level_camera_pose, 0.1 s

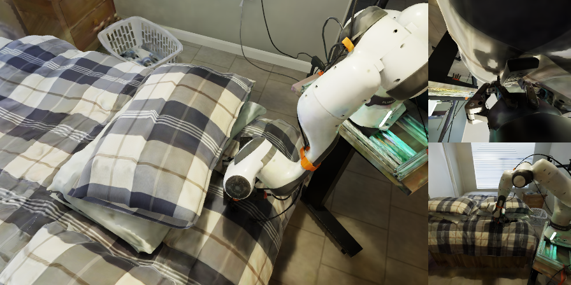R 113 988 667, 14 67 73, -99 10 10, 53. Camera 1028, 0 80 60, 100 0 0
R528747417514567573401510510053

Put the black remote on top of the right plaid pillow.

R529746417515567572401511511053
